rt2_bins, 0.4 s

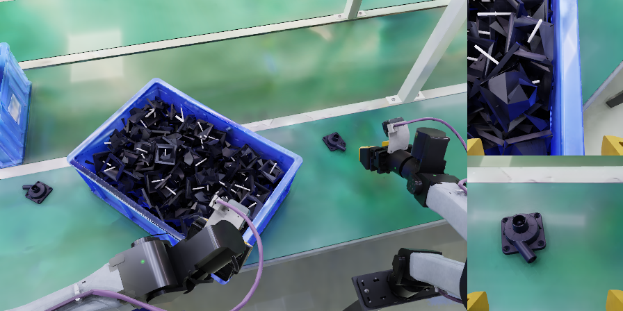R 325 -341 114, 83 12 -55, 11 -99 -4, 57. L 119 88 217, 51 -48 -72, -68 -73 0, 57. Camera -132 127 909, 53 -10 -84, -19 -98 0

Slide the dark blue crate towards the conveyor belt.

0 126 123 126 128 128 126 95 126 124 126 128 128 124 96
